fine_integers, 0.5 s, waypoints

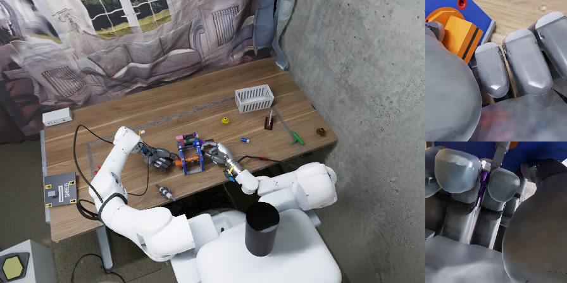R 483 -22 105, 30 95 9, -93 28 24, 0, tips -40 -162 224, -40 -167 224, -8 -128 156, 13 -124 144, 20 -139 139. L 476 98 71, -62 -76 -19, 6 19 -98, 32, tips -54 151 225, -52 190 225, -16 144 139, 0 148 130, 17 150 127. Camera -195 170 1238, 52 -19 -83, -34 -94 0
48323,-2188,10474,-7851,14027,11939,0,-3994,-16182,22437,-4016,-16660,22418,-814,-12799,15603,1267,-12425,14411,2019,-13933,13907,47556,9830,7140,-6310,-20131,16236,3161,-5405,15121,22518,-5227,18953,22503,-1643,14368,13873,38,14791,12972,1729,15034,12652

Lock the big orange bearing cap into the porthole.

48323,-2188,10474,-7837,14035,11927,0,-4002,-16163,22451,-4009,-16641,22407,-815,-12799,15595,1267,-12425,14410,2019,-13933,13906,47708,11297,7141,-6232,-20168,16245,3393,-5405,15121,22518,-5228,18955,22504,-1643,14369,13872,40,14788,12976,1731,15029,12657
